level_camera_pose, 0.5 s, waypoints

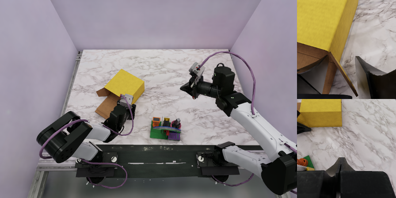R 166 620 402, -76 37 53, 58 0 82, 0. L -103 806 388, 28 39 88, 95 2 -31, 49. Camera 848, 0 88 48, 100 0 0
R541655351424537553558500582000 L474701347528539588595502469049

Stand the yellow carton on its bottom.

L476699349530537588594502466050
